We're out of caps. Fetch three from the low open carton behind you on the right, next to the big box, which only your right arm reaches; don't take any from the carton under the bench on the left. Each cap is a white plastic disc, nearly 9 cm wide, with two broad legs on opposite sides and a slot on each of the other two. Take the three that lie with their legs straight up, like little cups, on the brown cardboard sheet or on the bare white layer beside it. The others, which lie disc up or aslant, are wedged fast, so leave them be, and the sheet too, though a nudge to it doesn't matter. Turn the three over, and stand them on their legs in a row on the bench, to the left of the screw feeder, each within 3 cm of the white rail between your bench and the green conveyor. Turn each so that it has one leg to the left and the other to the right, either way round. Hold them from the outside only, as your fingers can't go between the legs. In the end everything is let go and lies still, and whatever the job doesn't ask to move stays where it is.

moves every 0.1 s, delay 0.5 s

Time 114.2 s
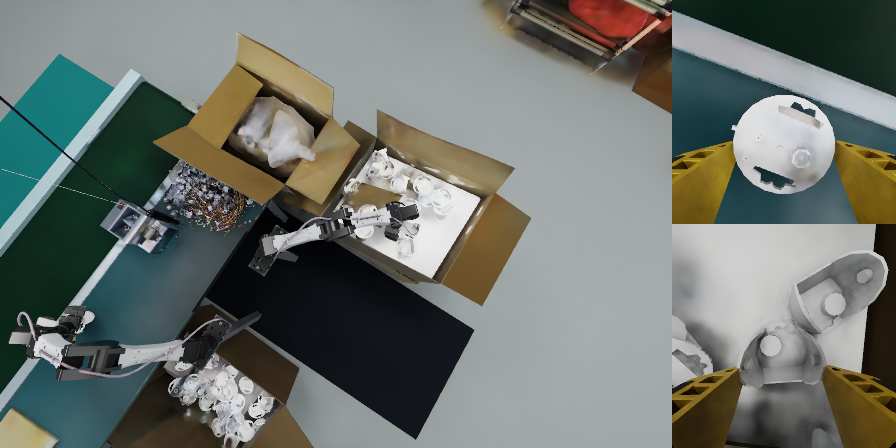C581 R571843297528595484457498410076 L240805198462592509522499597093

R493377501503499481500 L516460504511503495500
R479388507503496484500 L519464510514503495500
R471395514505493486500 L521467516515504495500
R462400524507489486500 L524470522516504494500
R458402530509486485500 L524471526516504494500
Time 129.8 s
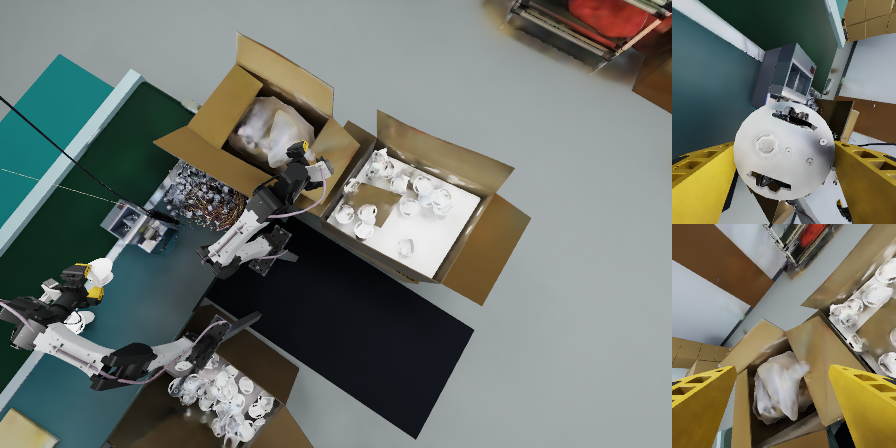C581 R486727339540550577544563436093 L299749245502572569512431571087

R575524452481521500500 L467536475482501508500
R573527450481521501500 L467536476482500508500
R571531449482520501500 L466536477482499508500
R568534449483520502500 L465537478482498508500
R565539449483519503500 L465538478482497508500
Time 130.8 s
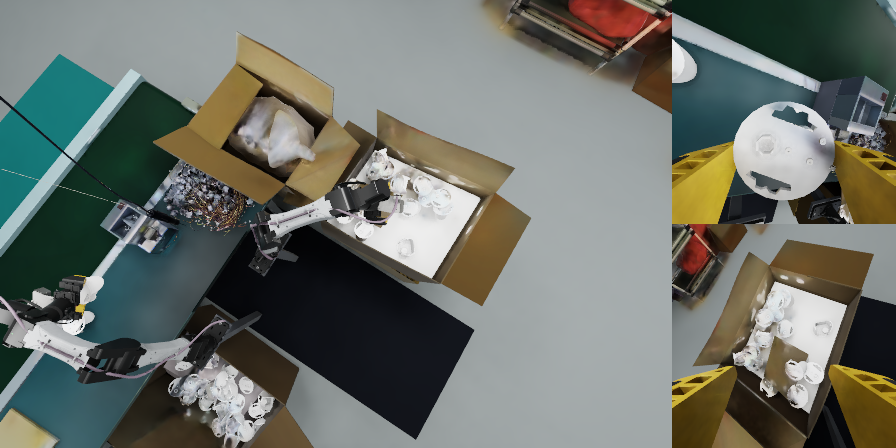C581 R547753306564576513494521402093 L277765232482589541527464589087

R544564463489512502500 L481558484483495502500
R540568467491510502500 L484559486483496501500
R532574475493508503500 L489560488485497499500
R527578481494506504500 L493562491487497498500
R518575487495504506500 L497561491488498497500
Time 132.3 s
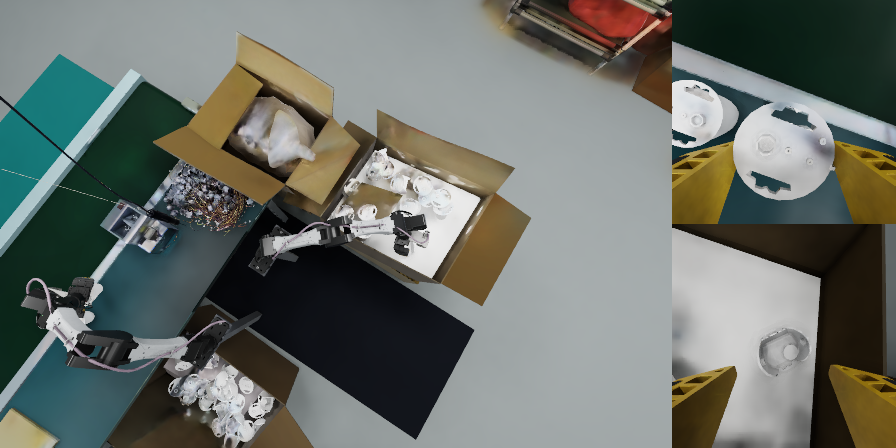C581 R582832280540587471465485408093 L254795226457589515523495597087

R504505493 L508529493493500495500
R503504494 L507525493494500496500
R502503496 L504514495497500498500
R502500498 L500503498
L499499500
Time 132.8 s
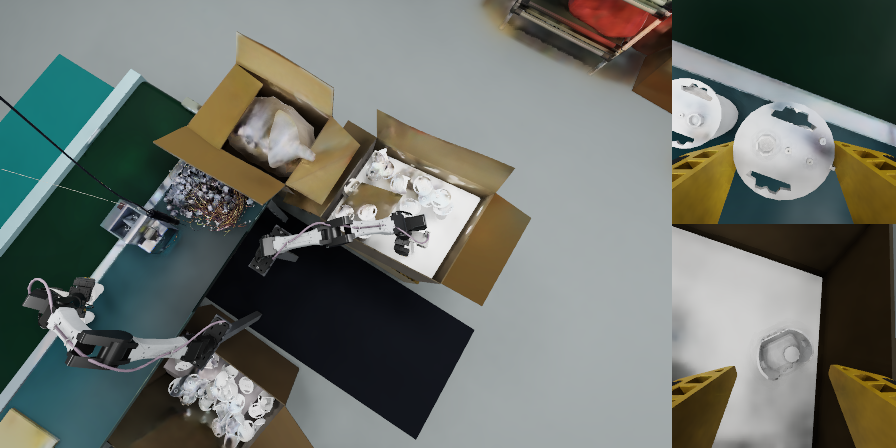C581 R582833280540587471465485408093 L254796226457589514523495597087

L499498500
hold
hold
hold
R500503500 L500500500
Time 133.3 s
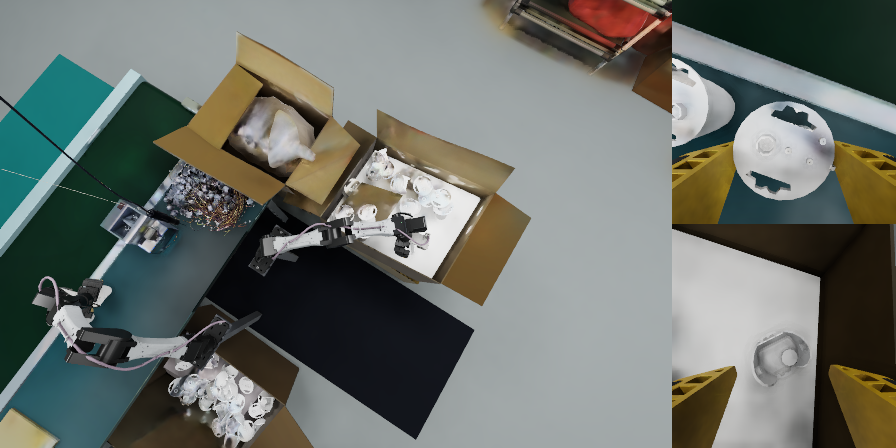C581 R583835278540586470464485408093 L256803224461591510523500597087

R501506498501500499500
R500507498 L500501500
R497511496501500500500 L501501500
R493516496 L501502500
R491517496501499503500 L501502500
R492514497502499502500
R492514498 L501501500
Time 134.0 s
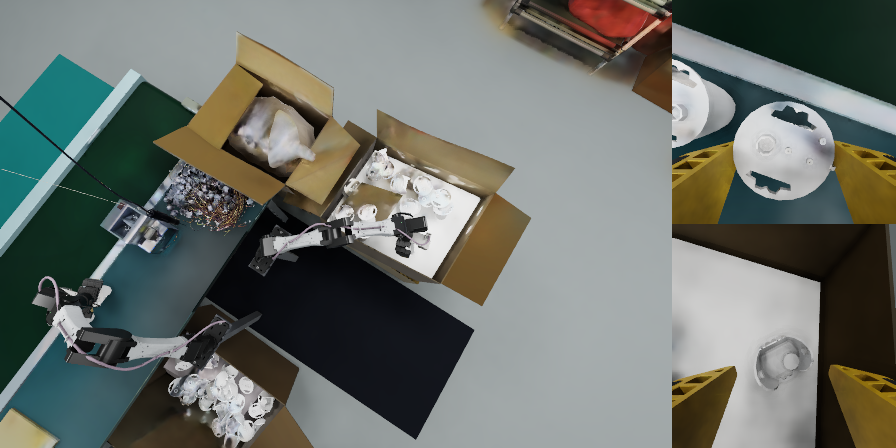C581 R585834278544585470463487408093 L256803224460591510523500597087

R491512499502499502500 L501501500
R494510500 L501502500
R491511500502498503500
R494507501502498502500 L500501501
R493510501502498503500 L500501500
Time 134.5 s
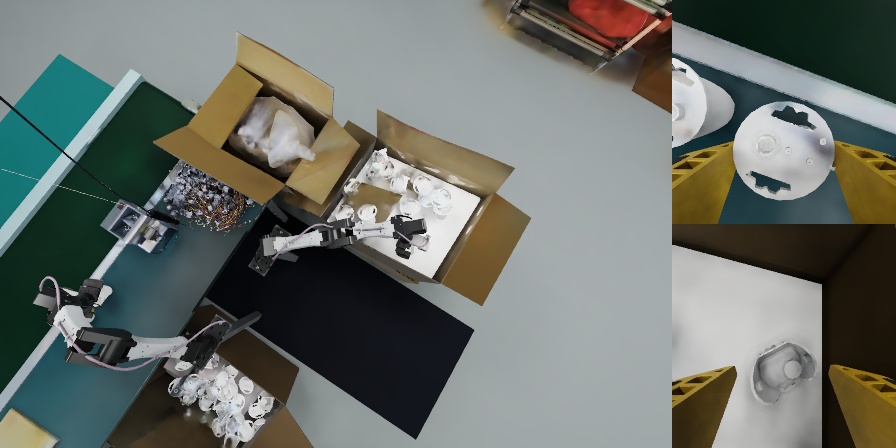C581 R586838276545584470462488409093 L256804224460591510523500597087

R493511501502498503500 L501502500
R492513501502498503500 L501502500
R491516501502498504500 L501503500
R489520501501498505500 L500503501
R490520501501498505500 L500503501
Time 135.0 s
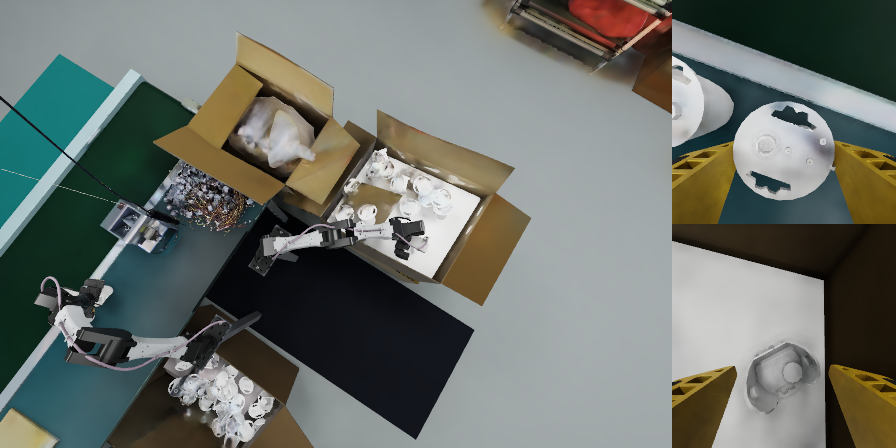C581 R586841276547583470461489408093 L256805224460591510523500597087

R490522501501498505500 L500504501
R490522502501499505500 L501505500
R491516502502499504500 L501506500
R493511502502499503500 L502505500
R494507502502499502500 L501503501
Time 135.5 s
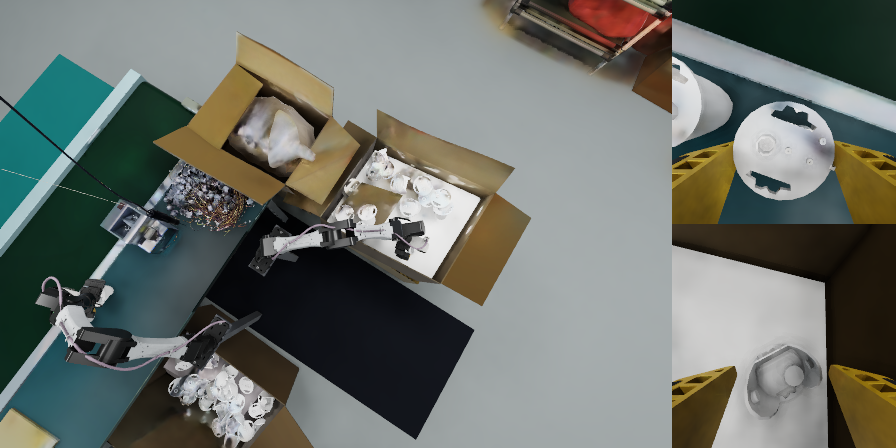C581 R587841275548583471461490408093 L256805224460591510523500597087

R494507502502499503500 L500503500
R493508502502499503500 L500503501
R493507502502499503500 L500503501
R493508501501499503500 L500503500
R494506501501499503500 L500503501
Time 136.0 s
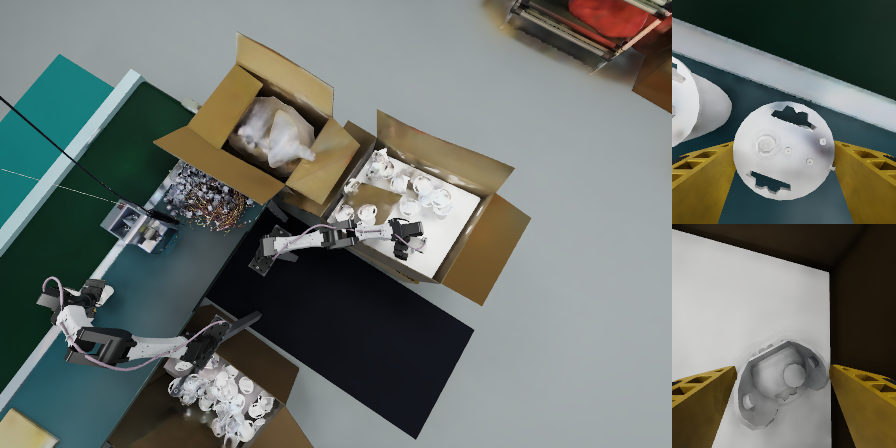C581 R586845275547583470462489408093 L256806224460591510523499597087

R496502500 L501503501
R498501500 L501503501
R498500500 L500503500
L501503500
L501503500
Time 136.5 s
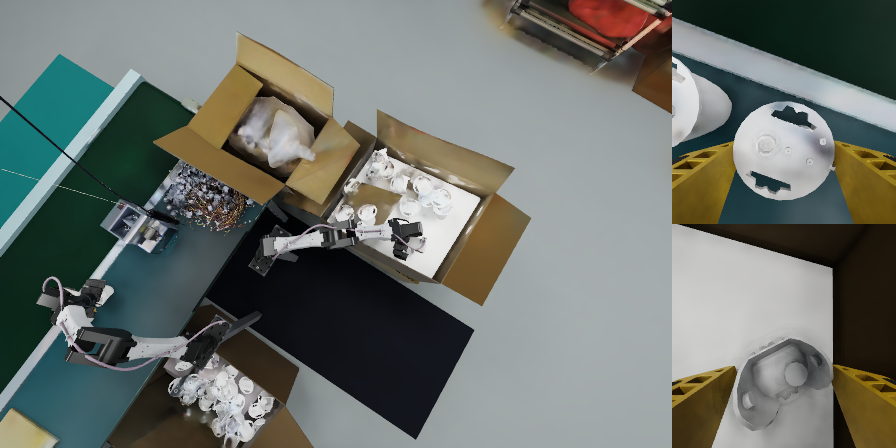C581 R585847276546584472462489408093 L256806224460591510523499597087

L501503500
R501498500 L501503500
R501498500 L501503500
R501498500 L501502500
R501498500 L501502500
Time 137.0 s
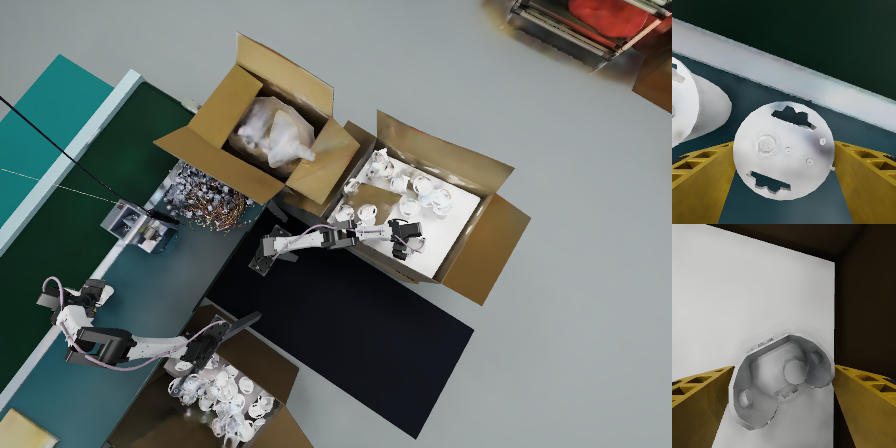C581 R584848276545585472463490408093 L256806224460591510523499597087

R501498500 L501502500
R501498500 L501502500
R501498500 L501502500
R501498500 L501502500
R500500500 L500500500
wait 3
R501498500
R502498500
R502497500
R503497500
R502497500
R502497500
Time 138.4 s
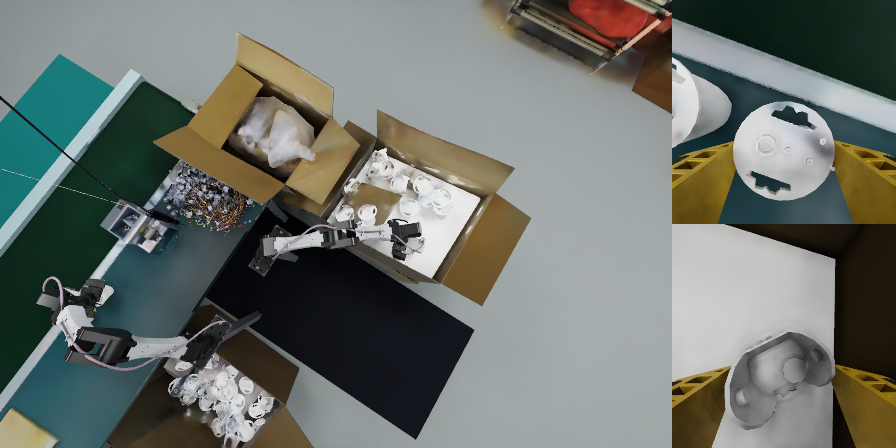C581 R583848276544586472463489408093 L256806224459591510523499597087

R501497500
R501497500500500500494 L500500500500500500514
R501498500500500500494 L500500500500500500507
R501498500500500500488 L500499500500500500505
R501498500500500500488 L499492501
R501497500500500500488 L498489501
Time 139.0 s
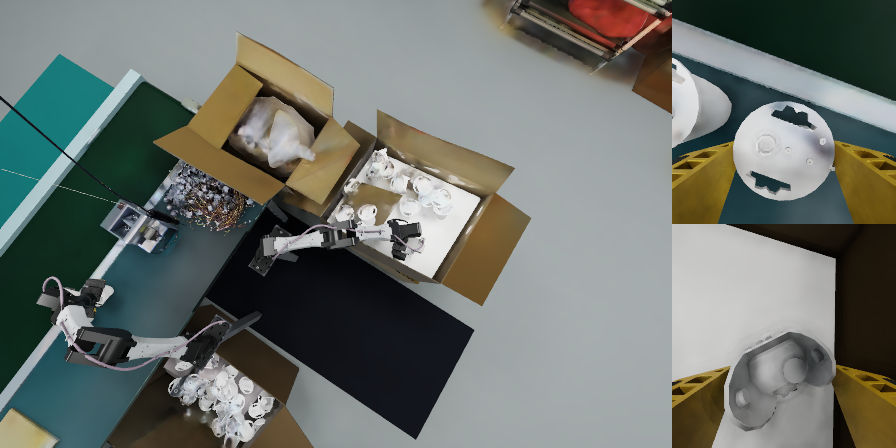C581 R583848276544585472463489408093 L256806224459591510523499597087

R501497500500500500494 L498489501
R501498500500500500494 L498489501
R502498500500500500494 L498490501
R502498500500500499504 L498490501
R503498500 L498490501
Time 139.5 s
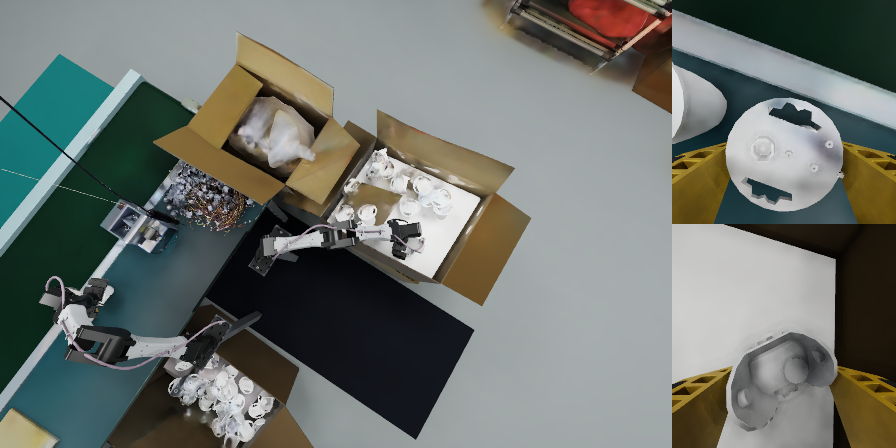C581 R584848276544585472463489408086 L257809224461592509523500597093

R502498500 L498490501
R502498500 L498492501
R502499500 L499495500
hold
hold
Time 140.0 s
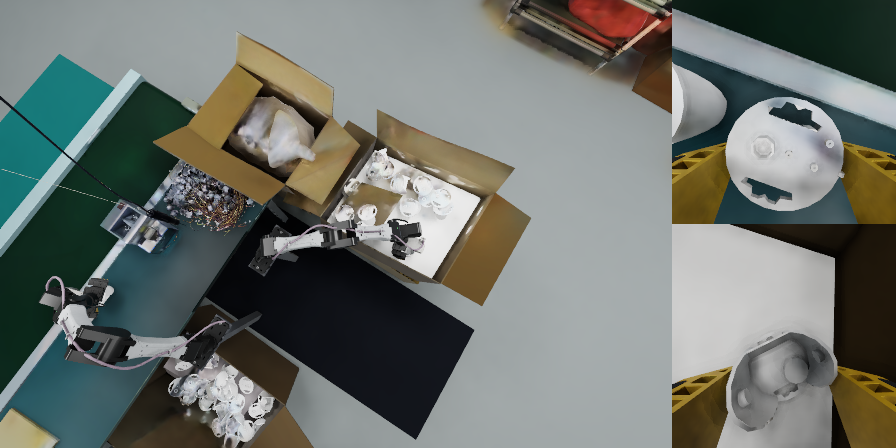C581 R583848276543586472463489408086 L257809224461592509523500597093

hold
hold
hold
R500494501 L500497500
R501487501 L499495500
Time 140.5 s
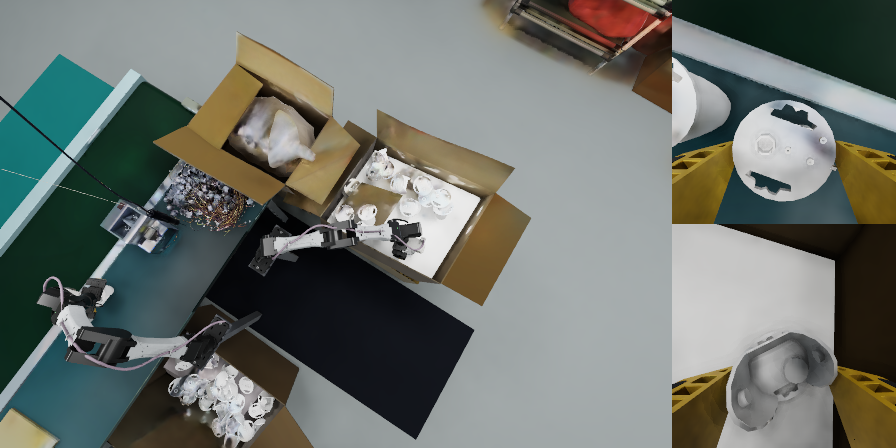C581 R584848276544585472463489408086 L256807224460591510523500597093

R504473503 L499489500
R507458504 L498483501
R513434505501500494500 L496473502
R516416506501500490500 L494465503502500503500
R512399506501500488500 L497459503503500503500
R507393506501500488500 L499458502504500502500
R496396506501500490500 L504459502506501500500
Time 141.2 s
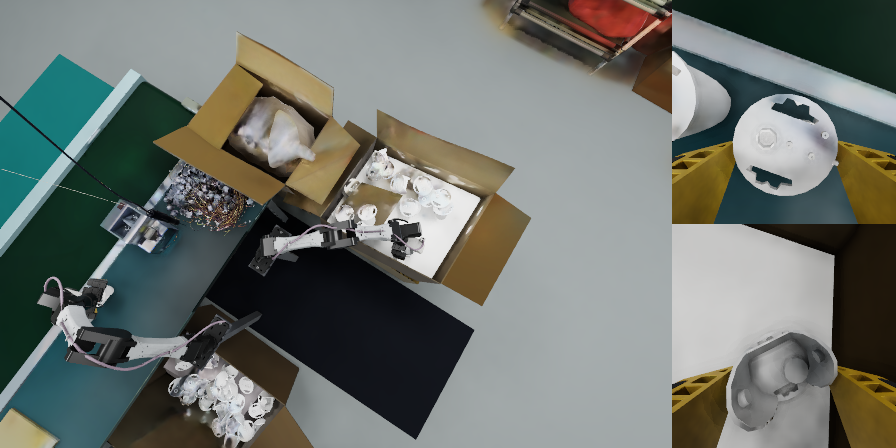C581 R582847276541587472464487408086 L258807223462592509523500597093

R485405506501500492500 L506461502507501499500
R474415513502498493500 L511463504509502496500
R465423519503495495500 L512465504511502495500
R457430532506491496500 L513467506513502495500
R454434542508488496500 L515468508513503494500
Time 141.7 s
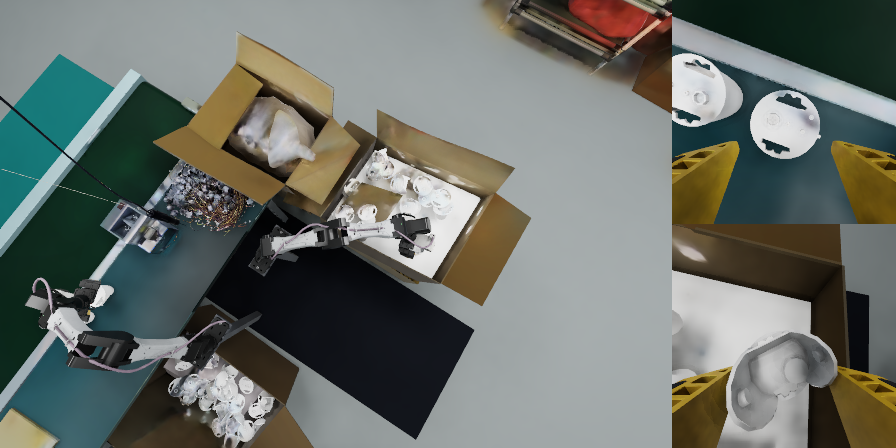C581 R586811276551582473463493408086 L261794223464593510523499597093

R448441548511485497500 L518469511514503493500
R445446551512483497500 L518470513515503493500
R441453552513481498500 L519470514515502493500
R438457554513480498500 L519470515515502493500
R434463555514479499500 L519471517515501493500
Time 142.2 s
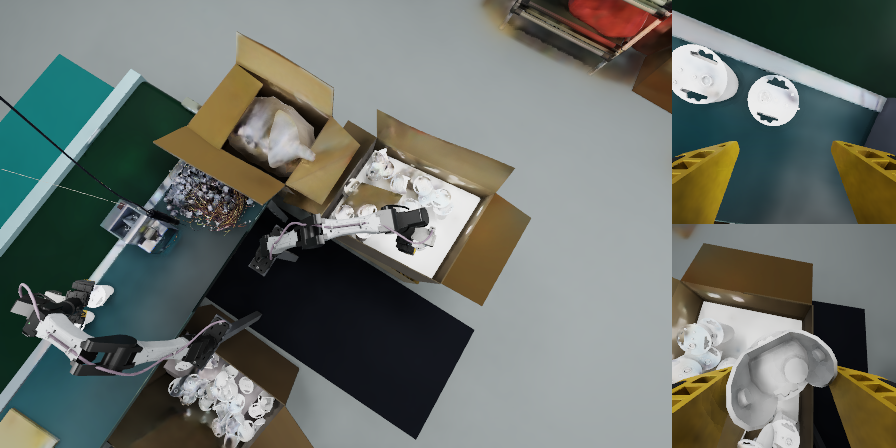C581 R575775281562576480467501405086 L269782224474594520525486596093

R432466556514478499500 L519471518516501493500
R429471556515478500500 L520472519516500493500
R427474556516477501500 L521471521516500493500
R424479554517477502500 L522471522516499493500
R423482553518477503500 L522471523516499493500
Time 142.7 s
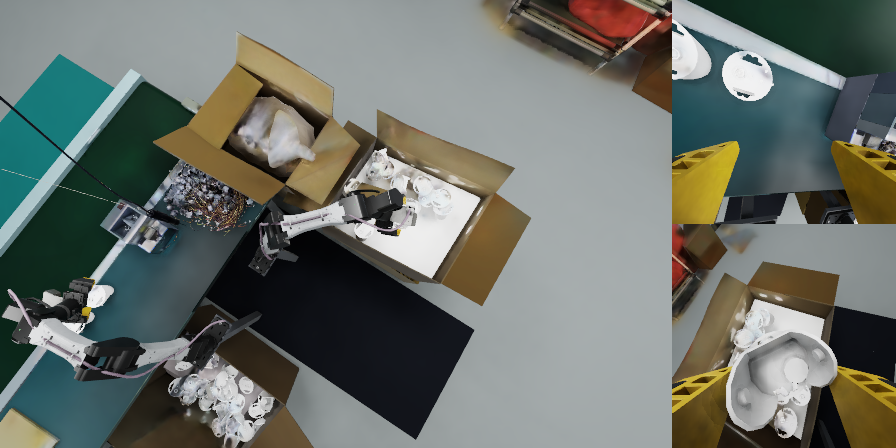C581 R552749299571570505490518402086 L279772229486593535526469592093

R421485551519476504500 L524472524516499493500
R420485549519475505500 L525473524516499492500
R418486546520474506500 L526476523516499490500
R416486544520473507500 L527479522516499489500
R413488539519472510500 L528483521516499488500
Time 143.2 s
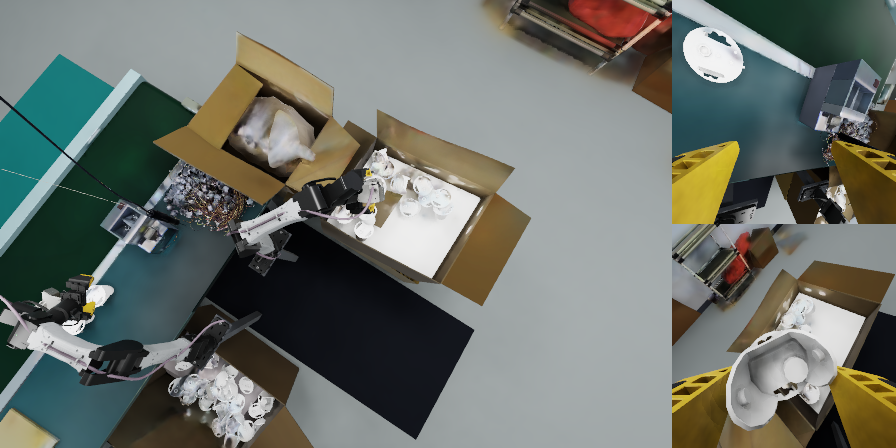C581 R526734317570562535517533407086 L287763233493587548522454586093

R412490535518471511500 L528484522516500487500
R410492528517470514500 L530484521515500487500
R408494523516469515500 L530484521515500486500
R407496516514468517500 L531484519515500486500
R406497510511466519500 L531484518515501485500
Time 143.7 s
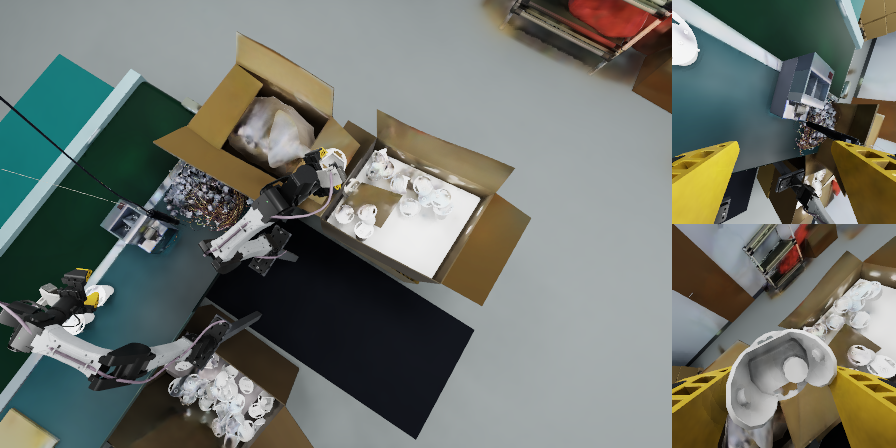C581 R490722335551546573548555432086 L297751242498576565518436575093

R406500501508465521500 L532485516514502484500
R406502495506463521500 L532485516514503484500
R407505486502462522500 L533486515513503484500
R409507480498461522500 L535487513512504483500
R415509473494461522500 L536488511511505482500
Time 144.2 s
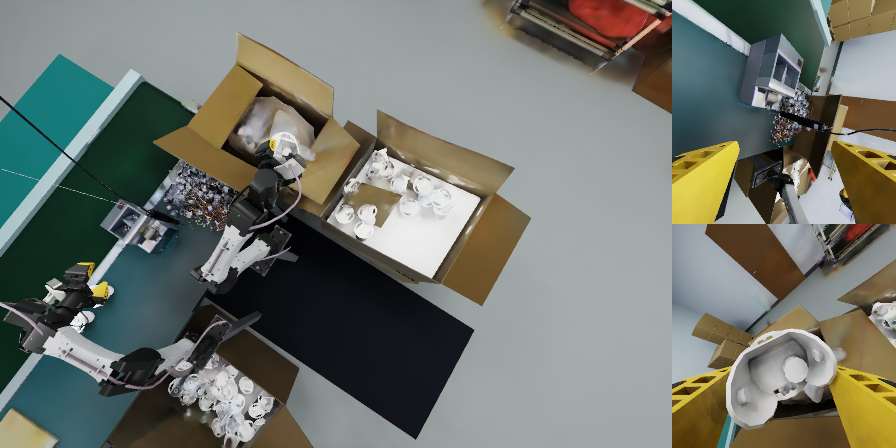C581 R456715341517530594562571466086 L307744248503563578511423562093

R420513469490461521500 L536490509511506482500
R427516464486461520500 L536491508510507482500
R431518459483461518500 L537492506508508482500
R437521456478462515500 L537493505507508482500
R441523453476463512500 L537495504507509482500
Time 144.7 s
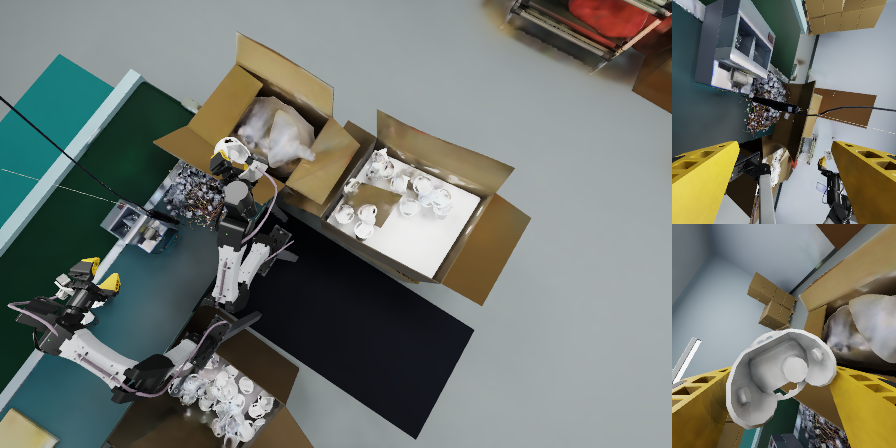C581 R418711334465517592554584505086 L320736254512547587504412547093

R448526451472464509500 L537497502505510482500
R452530449470465506500 L538499501504510482500
R456531446468467502500 L537500500503511483500
R459533443466467498500 L538502499501511483500
R464534444467471494500 L534503500500510484500
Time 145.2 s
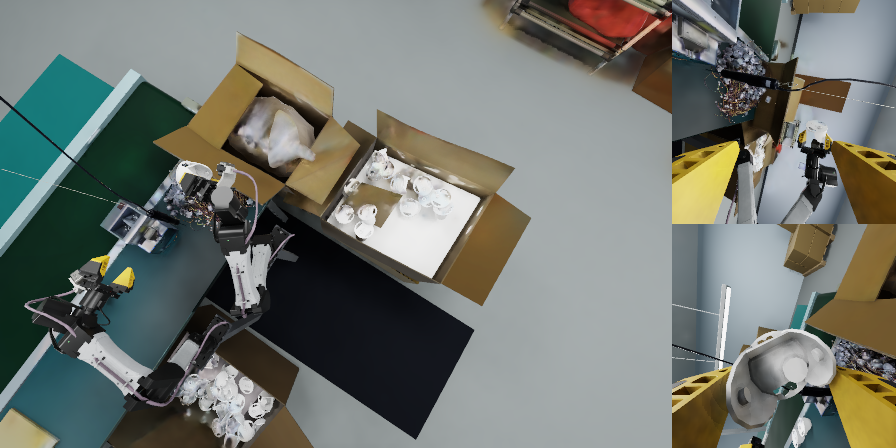C581 R388715315418516555528595514086 L335729256526530592495405532093

R467535445468475491500 L531505501499509485500
R473530450474482490500 L525507503497507487500
R478526458479489490500 L520508504496505488500
R483518474485497492500 L513508506496503490500
R487515484488501493500 L507509506496502492500
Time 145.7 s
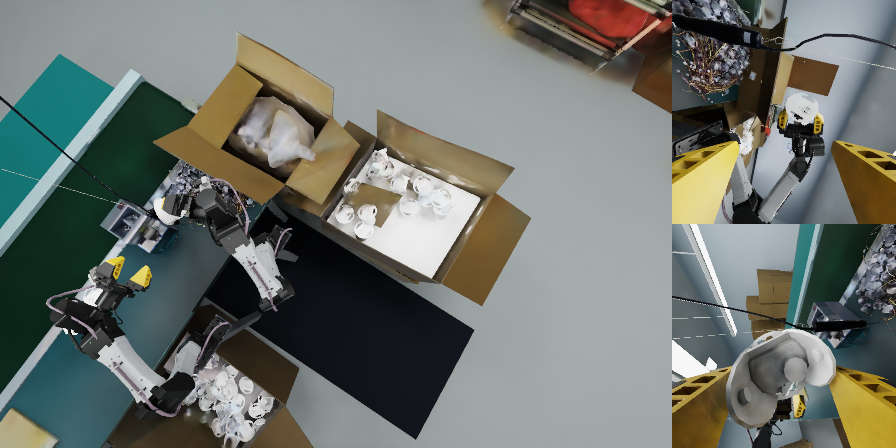C581 R372722293403522511522598497086 L349726256539518590488404525093

R491512495492504495500 L501510506495500493500
R494512500494504495500 L498511506495499495500
R495512502495503495500 L496511506496499496500
R495512501496501496500 L496510505497499497500
R496511500496500496500 L496510505497499498500
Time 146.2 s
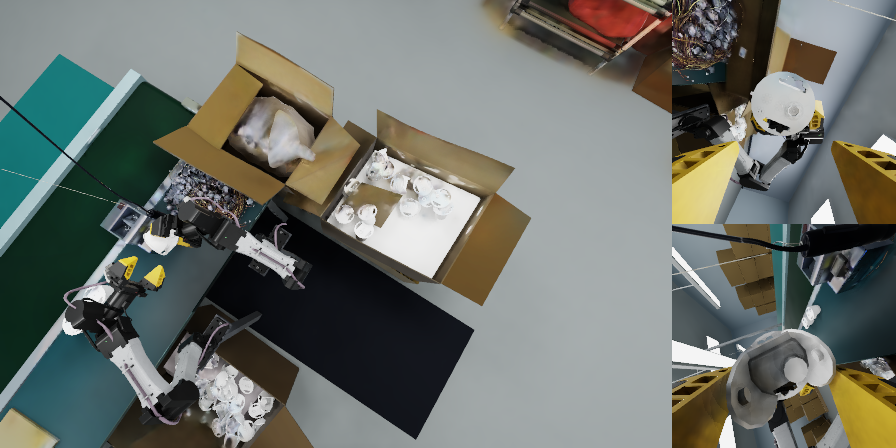C581 R364728272406527479531593482086 L360724256548512587482404523093

R496511499496499496500 L496510505497499498500
R496509499497499497500 L496509505498499498500
R497508499498499497500 L496508504
R498505499 L497506503
L498503502
